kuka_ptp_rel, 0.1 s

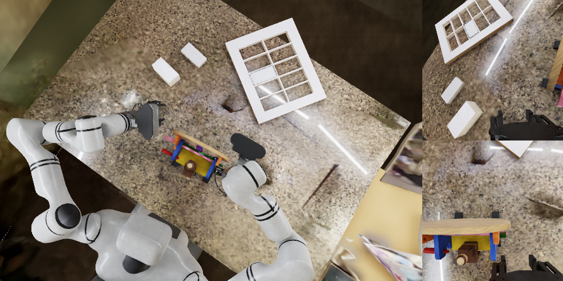R joints 92 60 -128 -77 -66 -101 243, 309 -101 213, -4 9 -99, 1 -100 -9, 44. L joints -46 -64 94 116 106 95 188, 395 197 164, 47 -17 -87, -83 -42 -37, 47. Camera 292 -54 1163, 10 5 -99, 48 -88 1

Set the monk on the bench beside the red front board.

R: PTP_REL {A1 -0.78, A2 -0.60, A3 0.26, A4 -0.49, A5 -0.08, A6 0.48, A7 -0.15}
R: GRIP(44.1)
L: GRIP(47.5)
